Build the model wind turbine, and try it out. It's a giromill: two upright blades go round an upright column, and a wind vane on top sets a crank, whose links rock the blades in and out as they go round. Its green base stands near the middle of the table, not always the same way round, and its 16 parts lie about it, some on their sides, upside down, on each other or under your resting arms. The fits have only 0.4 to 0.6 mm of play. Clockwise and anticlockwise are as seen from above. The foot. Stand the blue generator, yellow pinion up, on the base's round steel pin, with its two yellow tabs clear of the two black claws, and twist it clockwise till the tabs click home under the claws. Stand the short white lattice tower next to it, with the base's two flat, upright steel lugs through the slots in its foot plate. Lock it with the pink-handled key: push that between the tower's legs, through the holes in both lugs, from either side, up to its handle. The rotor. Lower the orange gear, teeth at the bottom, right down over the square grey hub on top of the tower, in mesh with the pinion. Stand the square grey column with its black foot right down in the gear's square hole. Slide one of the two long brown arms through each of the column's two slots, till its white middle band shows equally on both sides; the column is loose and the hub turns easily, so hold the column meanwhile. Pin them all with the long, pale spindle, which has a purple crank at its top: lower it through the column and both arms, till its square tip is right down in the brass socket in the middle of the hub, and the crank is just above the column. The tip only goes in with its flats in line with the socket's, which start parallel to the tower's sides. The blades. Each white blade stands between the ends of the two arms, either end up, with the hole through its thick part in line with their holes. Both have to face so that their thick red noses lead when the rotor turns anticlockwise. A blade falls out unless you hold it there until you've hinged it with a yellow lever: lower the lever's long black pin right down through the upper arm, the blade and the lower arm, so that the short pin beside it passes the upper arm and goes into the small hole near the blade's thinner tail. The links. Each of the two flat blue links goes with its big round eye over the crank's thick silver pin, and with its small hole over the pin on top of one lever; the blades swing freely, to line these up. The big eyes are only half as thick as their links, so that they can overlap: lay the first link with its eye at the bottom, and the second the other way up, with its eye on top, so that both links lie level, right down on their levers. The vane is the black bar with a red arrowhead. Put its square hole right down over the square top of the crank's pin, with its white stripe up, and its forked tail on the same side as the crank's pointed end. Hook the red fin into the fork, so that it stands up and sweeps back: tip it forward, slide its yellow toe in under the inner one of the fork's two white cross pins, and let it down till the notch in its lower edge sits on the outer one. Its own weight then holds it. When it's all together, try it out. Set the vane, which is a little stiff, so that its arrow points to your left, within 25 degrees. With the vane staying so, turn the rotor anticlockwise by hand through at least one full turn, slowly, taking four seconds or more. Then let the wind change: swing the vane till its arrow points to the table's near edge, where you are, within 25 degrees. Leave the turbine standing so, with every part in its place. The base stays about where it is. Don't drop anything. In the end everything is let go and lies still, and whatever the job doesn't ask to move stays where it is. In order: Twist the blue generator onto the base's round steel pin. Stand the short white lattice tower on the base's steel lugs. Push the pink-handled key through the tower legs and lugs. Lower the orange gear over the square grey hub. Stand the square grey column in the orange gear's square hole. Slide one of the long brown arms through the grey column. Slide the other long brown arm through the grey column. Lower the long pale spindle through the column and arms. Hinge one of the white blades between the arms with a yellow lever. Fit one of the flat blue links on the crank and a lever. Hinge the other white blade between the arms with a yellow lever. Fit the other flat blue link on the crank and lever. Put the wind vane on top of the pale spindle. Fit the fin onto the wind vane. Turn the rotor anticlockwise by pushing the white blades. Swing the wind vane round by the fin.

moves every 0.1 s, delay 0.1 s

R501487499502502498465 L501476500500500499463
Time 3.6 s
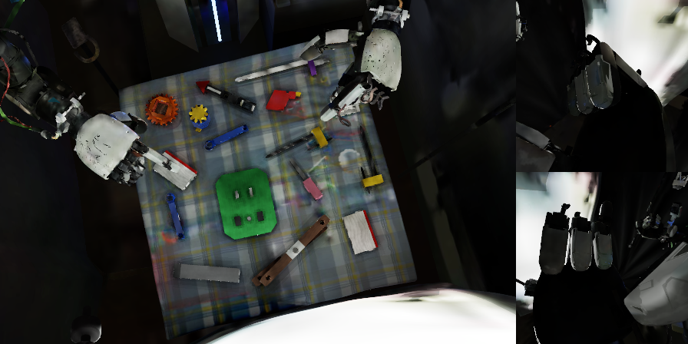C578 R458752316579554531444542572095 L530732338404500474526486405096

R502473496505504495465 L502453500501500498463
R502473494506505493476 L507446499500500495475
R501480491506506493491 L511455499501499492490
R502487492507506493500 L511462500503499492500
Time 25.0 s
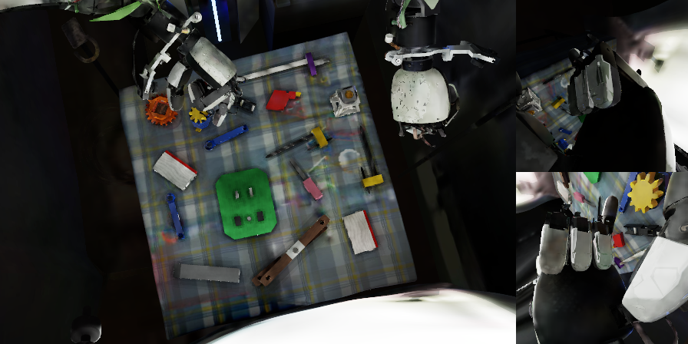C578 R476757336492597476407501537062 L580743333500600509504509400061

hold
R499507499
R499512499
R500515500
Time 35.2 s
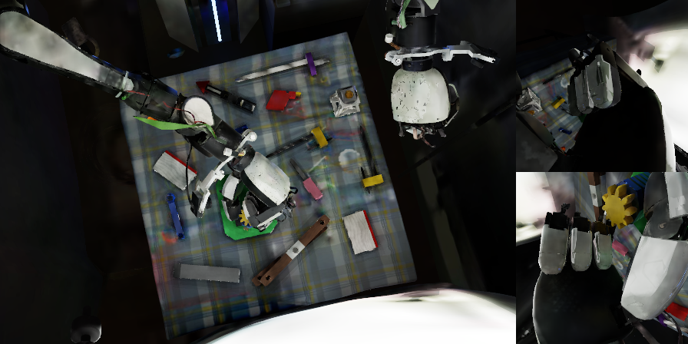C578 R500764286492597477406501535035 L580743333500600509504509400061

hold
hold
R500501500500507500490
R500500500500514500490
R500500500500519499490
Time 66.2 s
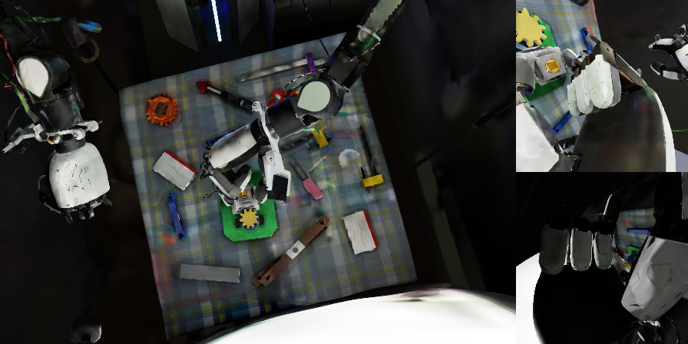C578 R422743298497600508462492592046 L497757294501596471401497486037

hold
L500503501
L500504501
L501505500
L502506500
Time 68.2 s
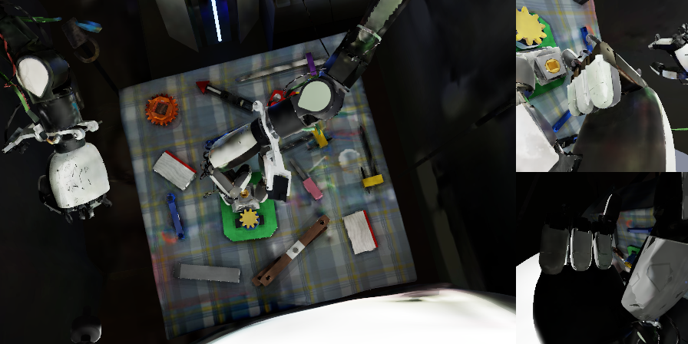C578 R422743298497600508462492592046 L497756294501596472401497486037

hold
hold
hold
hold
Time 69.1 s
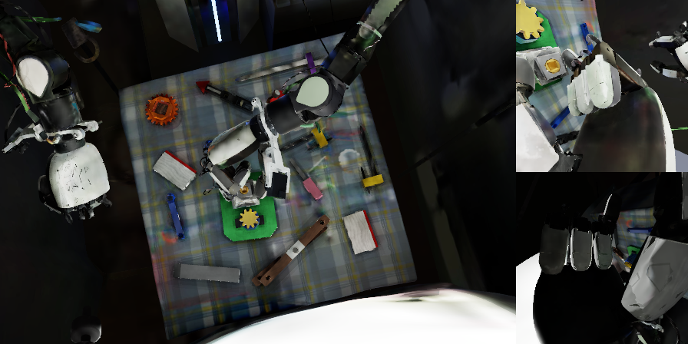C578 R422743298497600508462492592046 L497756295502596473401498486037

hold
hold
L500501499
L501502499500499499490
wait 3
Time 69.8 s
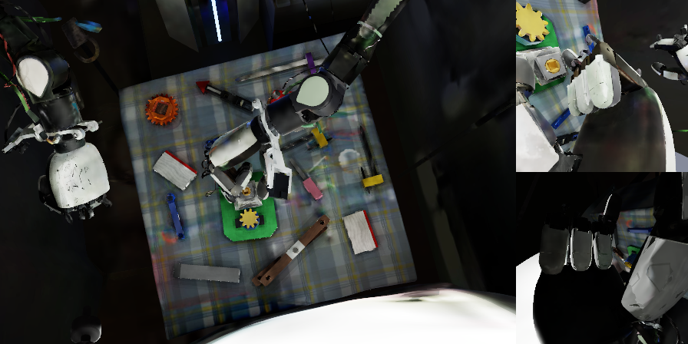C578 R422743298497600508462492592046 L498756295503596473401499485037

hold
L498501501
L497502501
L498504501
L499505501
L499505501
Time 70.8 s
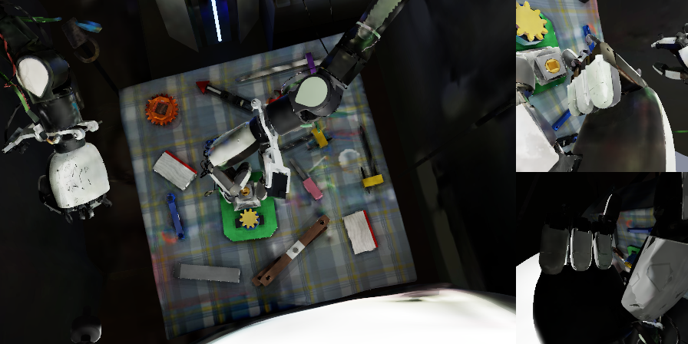C578 R422743298497600508462492592046 L498757295503596472401499485037

L500507501
L499508502
L500500500500500500490
hold
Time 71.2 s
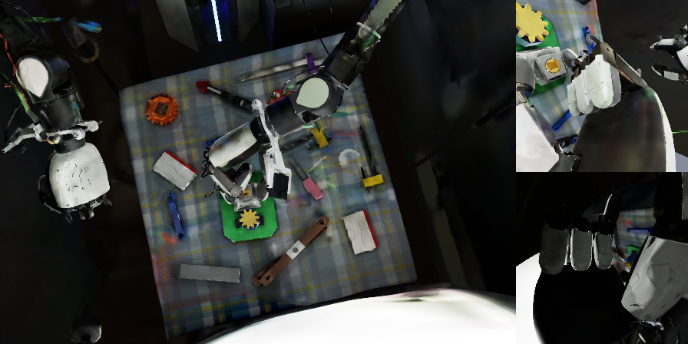C578 R422743298497600508462492592046 L498757295503596472401498485037

hold
L500502501
L499502500
L497501499
L498501501500504500490
L498501503500508500490
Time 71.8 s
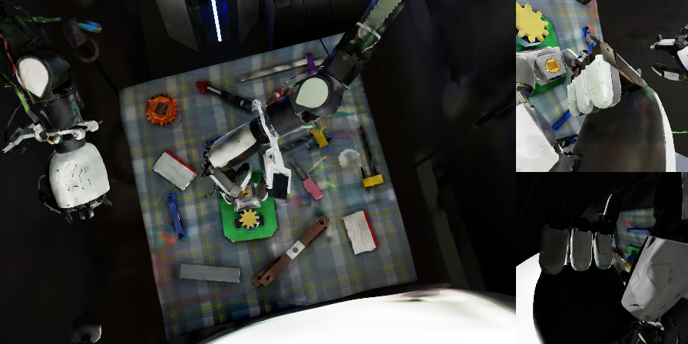C578 R422743298497600508462492592046 L498757295503596471401499487037

L500501503500505500490
L503501502
L504501500501497500490
L504501498501493500490
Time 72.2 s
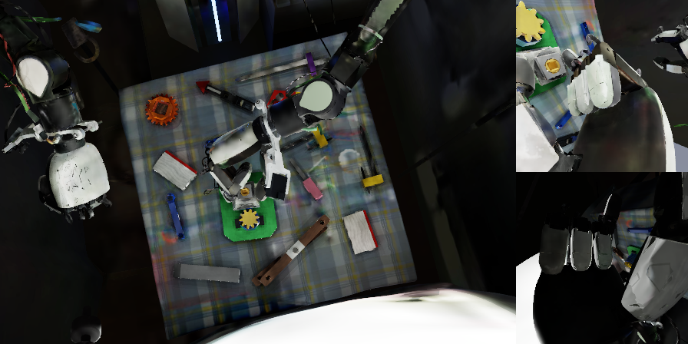C578 R422743298497600508462492592046 L497757295502596471400499490037

L502501497500490500490
L501501497499490500490
L499501497499494500490
L498501498
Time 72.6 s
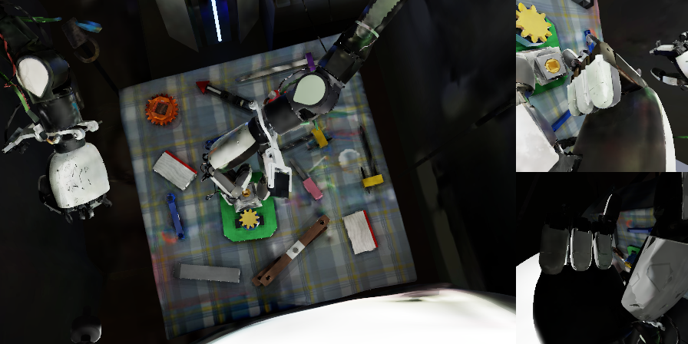C578 R422743298497600508462492592046 L498757294504596473402498478037

L497500500499504499490
L496501501499508499490
L498501501500505500490
L501501501
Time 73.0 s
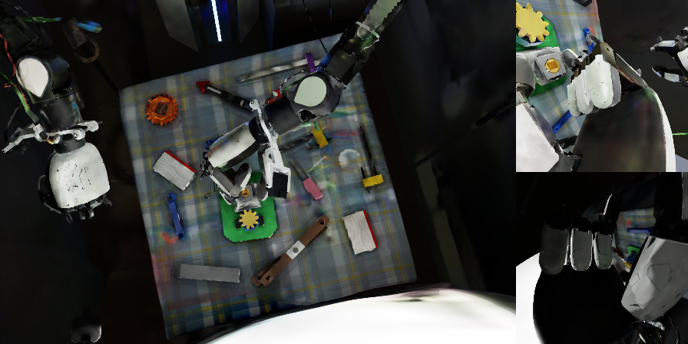C578 R422743298497600508462492592046 L498757294503596471401498484037

hold
hold
hold
hold
L500502500
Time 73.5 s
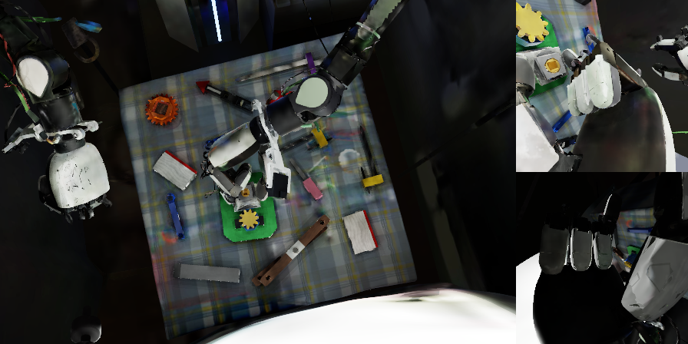C578 R422743298497600508462492592046 L498757294503596471401498484037

L500504500
L500505500
L500500500
hold
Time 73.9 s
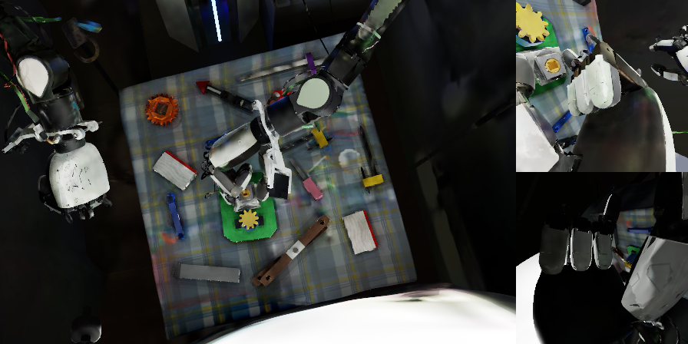C578 R422743298497600508462492592046 L498757294502596472401498484037

hold
hold
L500496500
L500492500
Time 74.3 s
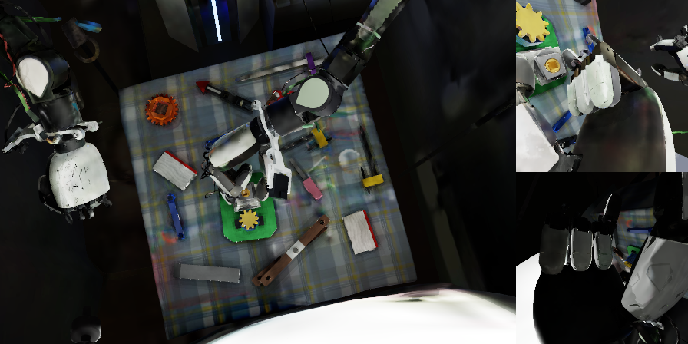C578 R422743298497600508462492592046 L498757294503596472401498484037

L500493499
L499495499
L499496499
L499497499
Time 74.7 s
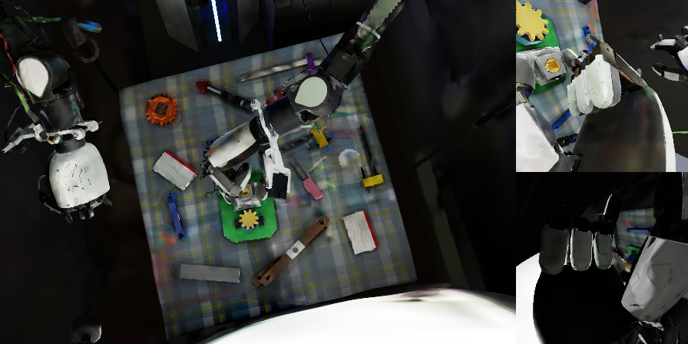C578 R422743298497600508462492592046 L498757295503596473401499484037

L499497499
L499497499
L499497499
L499498499
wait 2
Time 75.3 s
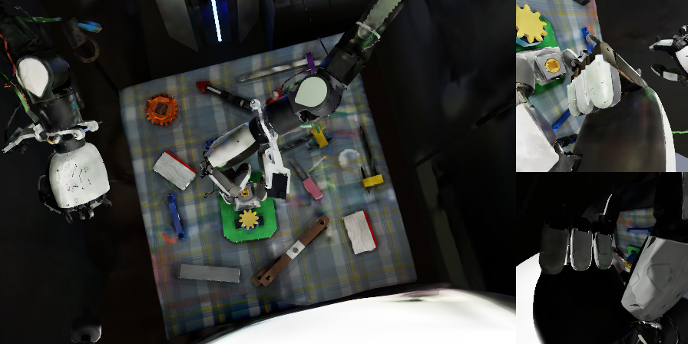C578 R422743298497600508462492592047 L497756294503596472401499485037

hold
L500500501
L500500502
hold
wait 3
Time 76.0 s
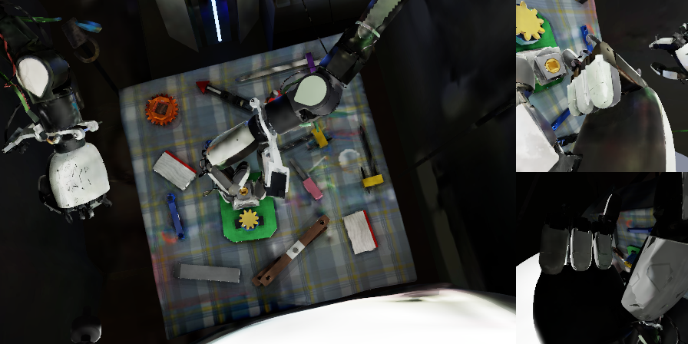C578 R422743298497600508462492592047 L497756295503596472401499485037

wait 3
L500501500500501500490
L500502500
L500504500
L500504500
L500505500
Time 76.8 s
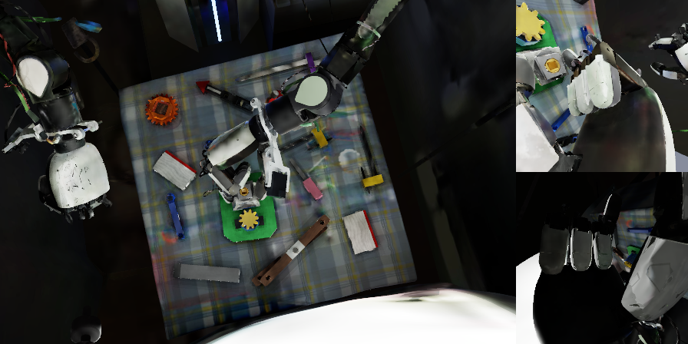C578 R422743298497600508462492592047 L498756295503596471401498485037

L499505500
L499504500
L499504500
L500505500
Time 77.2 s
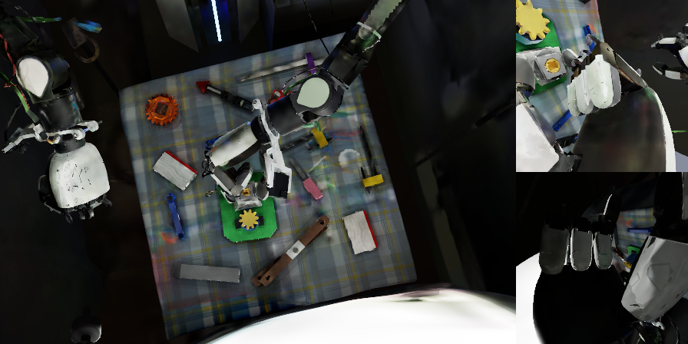C578 R422743298497600508462492592047 L498757295503596472401498485037

L499505499
L500506499
L499507500
L500508500
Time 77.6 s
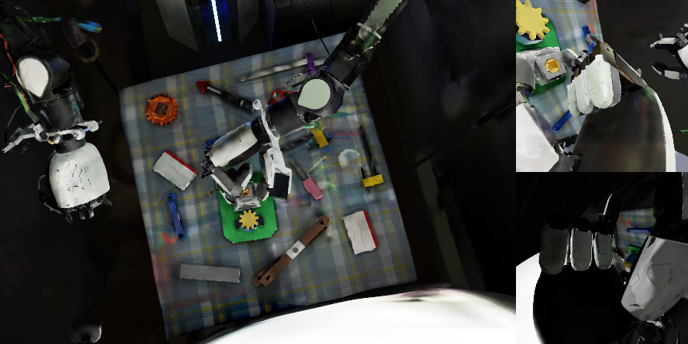C578 R422743298497600508462492592047 L498758295502596471401497485036

L500509500
L500500500500500500490
L500500500
hold
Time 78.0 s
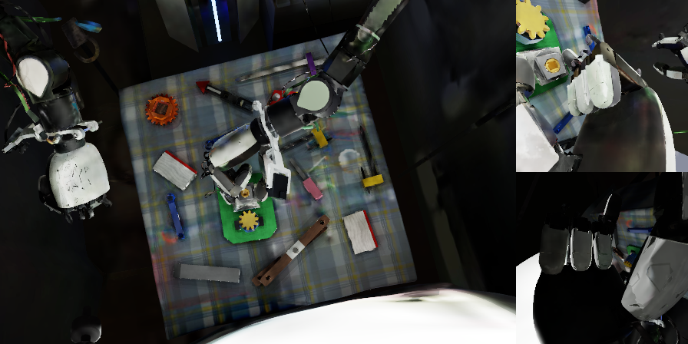C578 R422743298497600508462492592047 L497759295502596471401498485036

hold
L499502500501500499490
L498503500
L498504500
L499504500
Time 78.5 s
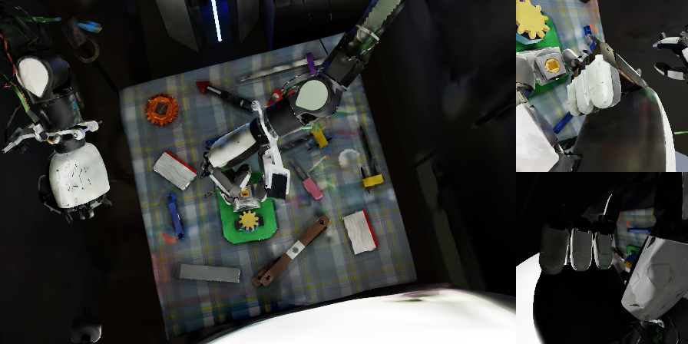C578 R422743298497600508462492592047 L497759295503596471401498485036

L500504500
L500505500
L500505500
L500505499
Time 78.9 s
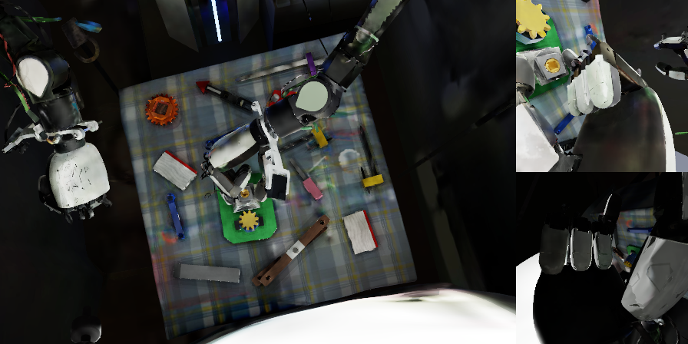C578 R422743298497600508462492592047 L497760295503596471401498485036

L500505499
L500505500
L500505500
L500505499
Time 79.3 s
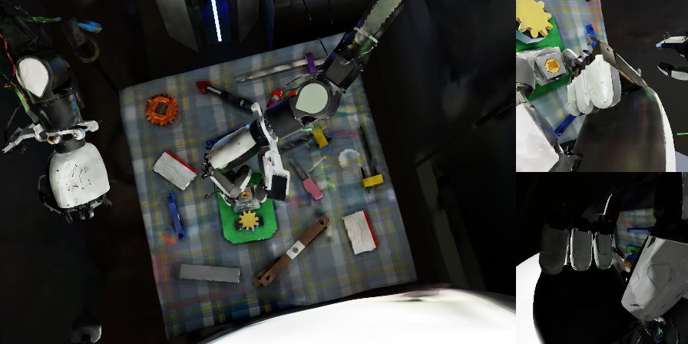C578 R422743298497600508462492592047 L497761295503596471401498485036

L500504499
L500503500
L500503500
L500503500
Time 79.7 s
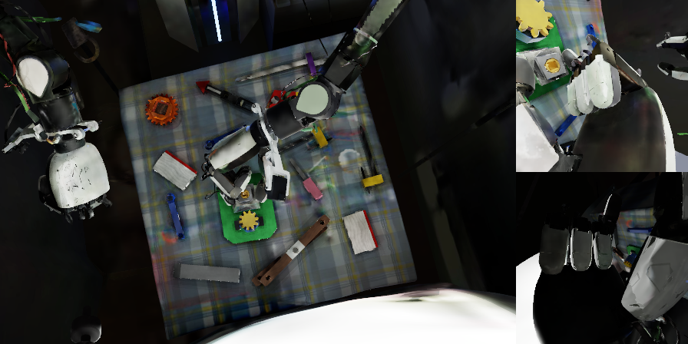C578 R422743298497600508462492592047 L497762294502596471401498486036

L500503500
L500503500
L500502500
L500500500
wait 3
L500500500500500500514
hold
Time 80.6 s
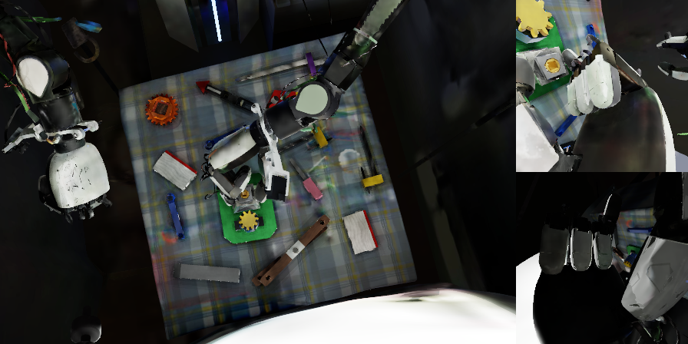C578 R422743298497600508462492592047 L497762294503596471401498486036

hold
L501500500500500500495
L501499500500500500494
hold
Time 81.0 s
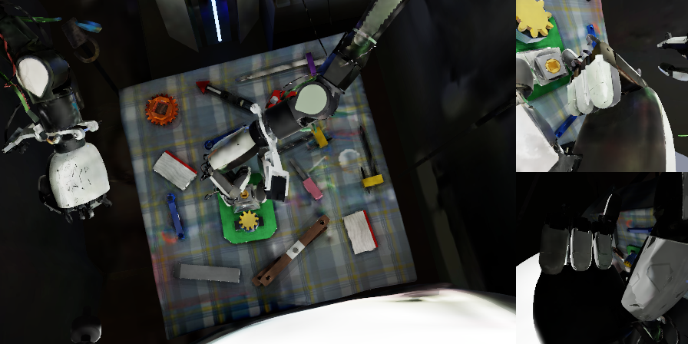C578 R422743298497600508462492592047 L497762294503596471401498485039

hold
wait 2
L499500500500500500505
L499500500500500500505
hold
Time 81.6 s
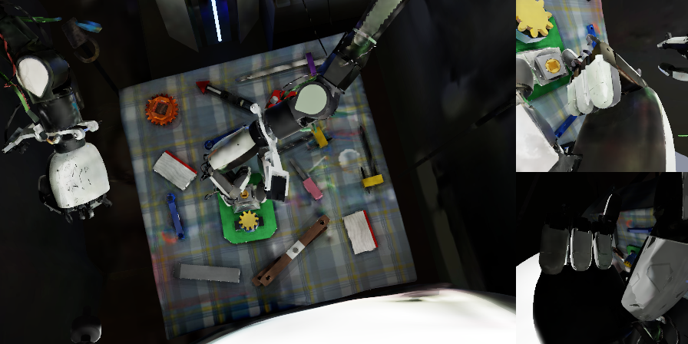C578 R422743298497600508462492592047 L497762294503596471401498485038

hold
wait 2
L500500500500500500512
L500500500500500500512
L500500500500500500509
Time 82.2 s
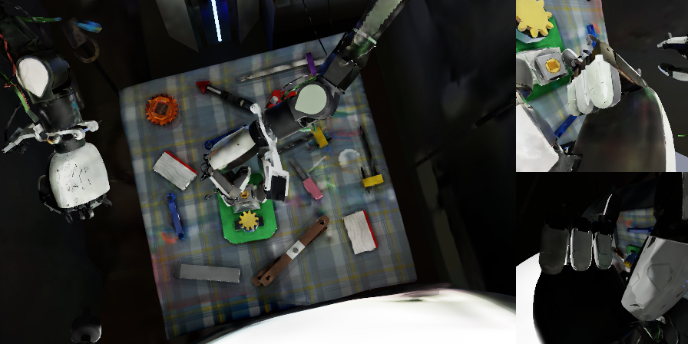C578 R422743298497600508462492592047 L497762294503596471401498485042

L500500500500500501507
L500500500500500501505
L500500501500500500505
hold
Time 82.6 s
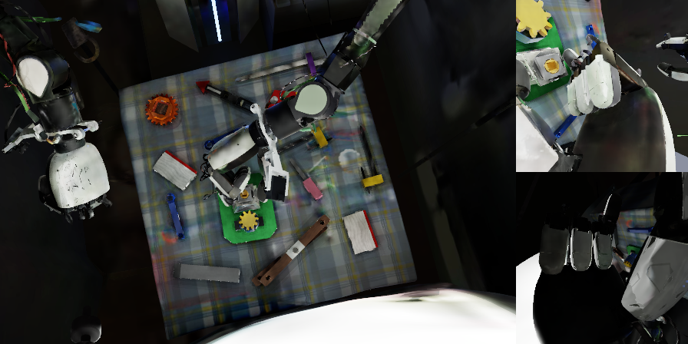C578 R422743298497600508462492592047 L497762294502596471401498485044

hold
hold
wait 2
L500490500
L500479500
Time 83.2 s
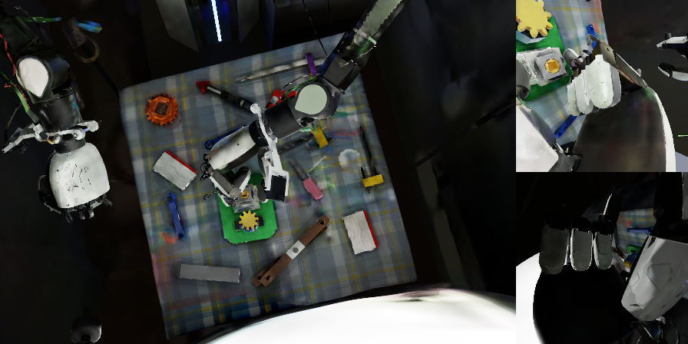C578 R422743298497600508462492592047 L497762295503596473401499485045

L500469498499501500492
L502466497499500500492
L507477499501499500495
L509488499502499501500
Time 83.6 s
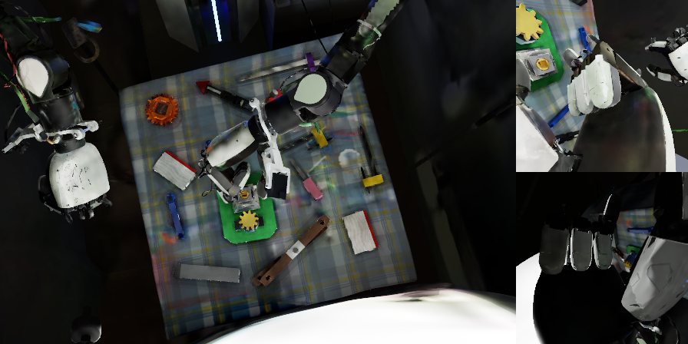C578 R422743298497600508462492592047 L497751294502597474401498483043

L510495500503498501500
L509496500504498501500
L509495499503498501500
L508494499503498501500
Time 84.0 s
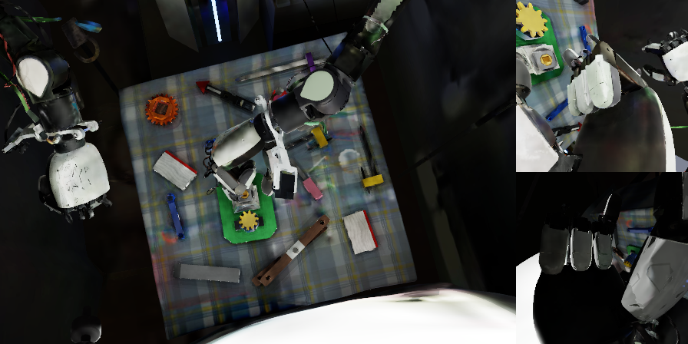C578 R422743298497600508462492592047 L500750295501598479402497481043

L508496499502498501500
L505497498
L503498499
L501498499
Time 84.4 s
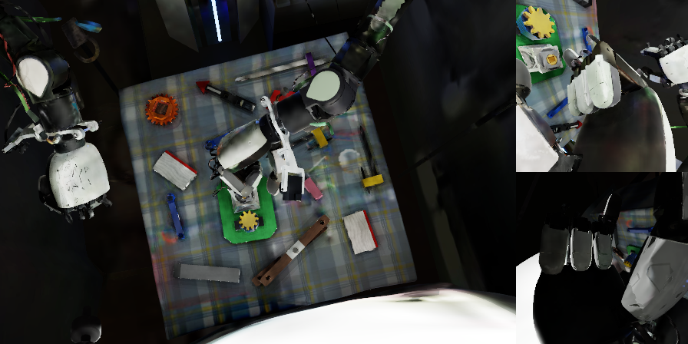C578 R422743298497600508462492592047 L502750295501598481402497480043

L500498499
L500498500
L500498499
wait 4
L512500501507496502500
L524501502514493505500
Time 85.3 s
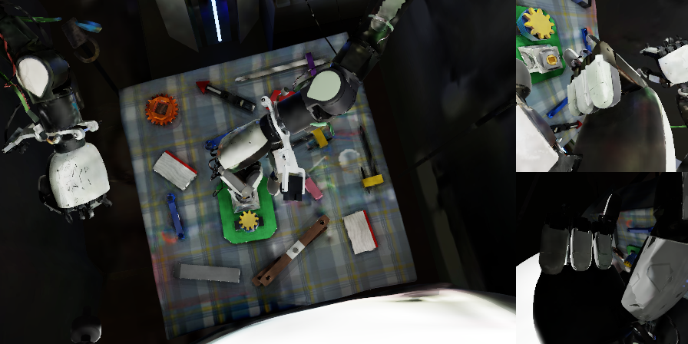C578 R422743298497600508462492592047 L502750296500599484402497479043

L533503500515491505500
L536506499515489505500
L534509501515490505500
L532511502516491505500
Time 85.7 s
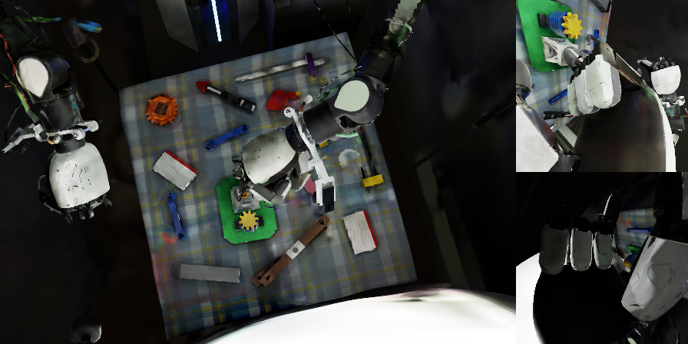C578 R422743298497600508462492592047 L513751296494600504406495466043

L532514502516490505500
L532517502516490505500
L529522503515491504500
L522524502512493504500
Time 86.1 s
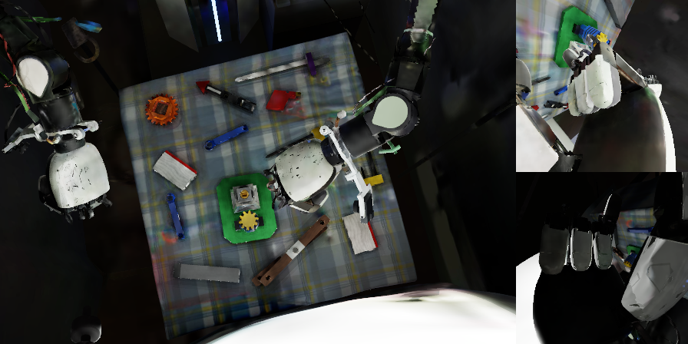C578 R422743298497600508462492592047 L529757297483595526413498450043

L515523502510495503500
L506514502506498502500
L500513501
L497515501
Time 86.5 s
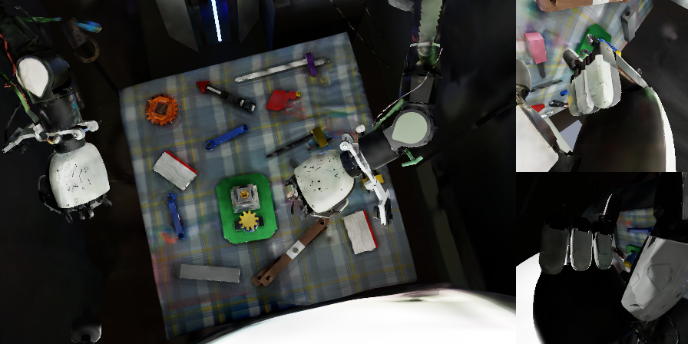C578 R422743298497600508462492592047 L533763297479592532416499446043

L496517502
L497511501
L498508501
L498508501
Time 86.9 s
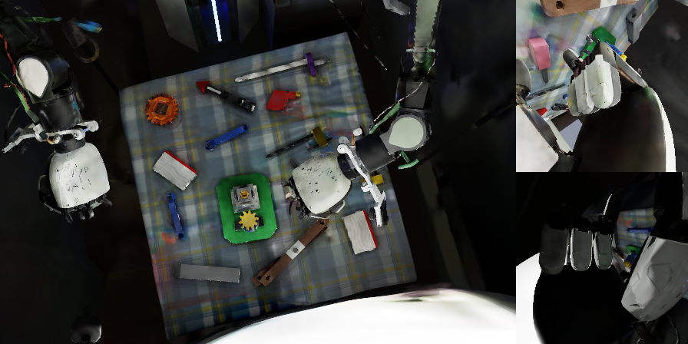C578 R422743298497600508462492592047 L532767298479592533415500447043

L499510501
L498510501
L498510501
L498509501
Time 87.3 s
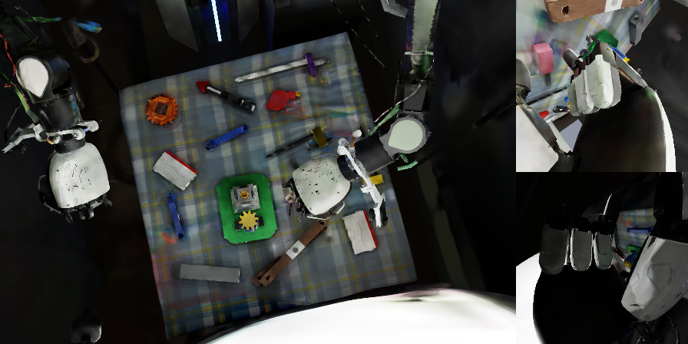C578 R422743298497600508462492592047 L533770298479592533415500447043

L498506501
L498503501
L498502501
L498502502
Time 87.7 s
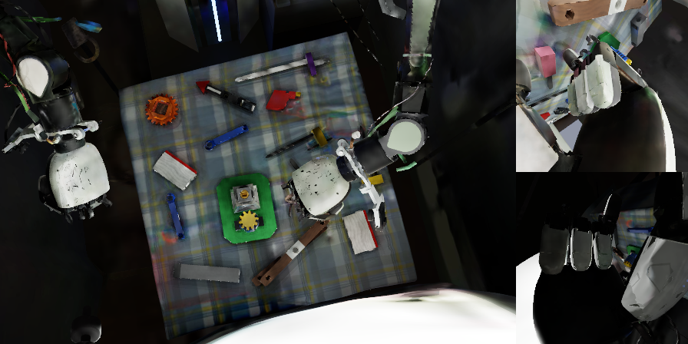C578 R422743298497600508462492592047 L532771298479592533415500447043

L498502501
hold
hold
L500502501
L501503500
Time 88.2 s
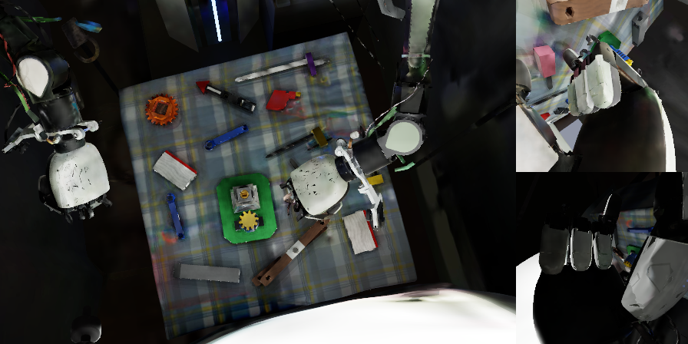C578 R422743298497600508462492592047 L532771298479592534415500447043

L501503500
L500503500
L499503500
L499504500
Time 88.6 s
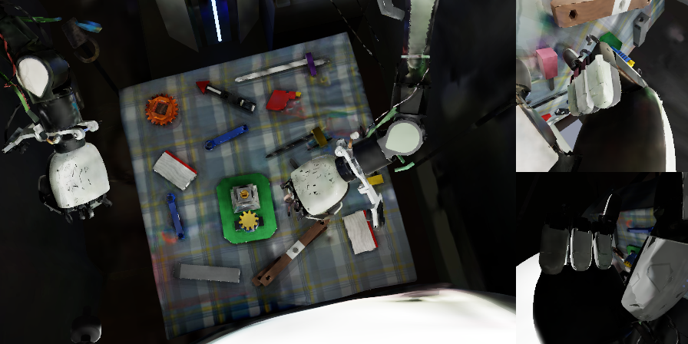C578 R422743298497600508462492592047 L532773298479592534415500447043

L500503500
L500503500
L500503500
L500504500
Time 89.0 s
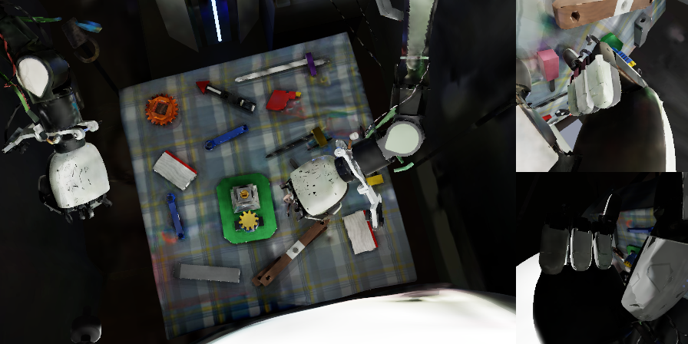C578 R422743298497600508462492592047 L532773298478592534415499447043

L499505500
L500500500
L500500500500500500500
hold
